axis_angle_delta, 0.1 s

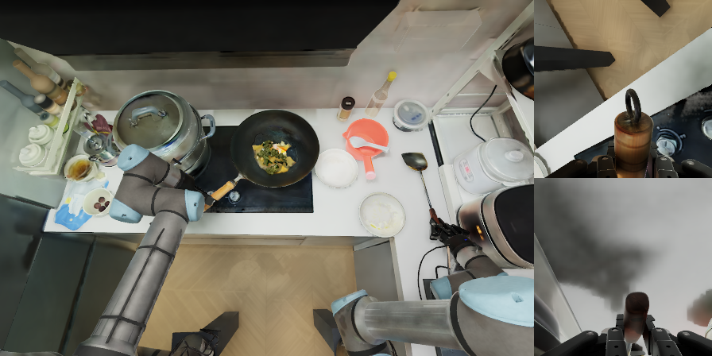R 429 -628 13, 73 1 -68, 0 100 1, 22. L 509 196 154, -16 -49 -86, 55 67 -49, 33. Camera 268 -17 1007, 35 2 -94, -3 -100 -4

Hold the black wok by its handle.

right position: -0.2 1.7 1.1; rotation: -0.40 0.92 -0.02 1.6; gripper: 0.0
left gripper: 0.0
